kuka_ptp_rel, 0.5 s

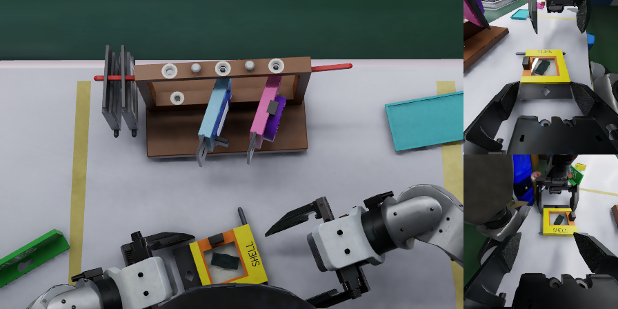R joints -39 -70 69 -11 37 -19 52, 133 -53 44, -30 83 -46, 94 34 0, 81. L joints 9 69 -39 -30 -23 -4 -19, 128 52 8, 27 -83 -49, -95 -31 0, 82. Camera 87 5 847, 22 1 -98, 0 -100 -1

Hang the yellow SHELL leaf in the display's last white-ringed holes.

R: GRIP(82.2)
L: PTP_REL {A1 -0.31, A2 0.27, A3 0.04, A4 -0.52, A5 -0.38, A6 0.70, A7 -0.10}
L: GRIP(40.2)
